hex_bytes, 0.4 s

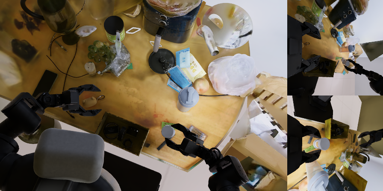R 112 1295 176, -60 64 49, 47 -22 86, 50. L -184 1229 303, 77 62 16, 6 17 -98, 73. Camera 1410, 0 97 26, 100 0 0

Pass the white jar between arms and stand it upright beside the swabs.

42A6B062765799EBC3E7E4A05E24FB7AA5E76D4337
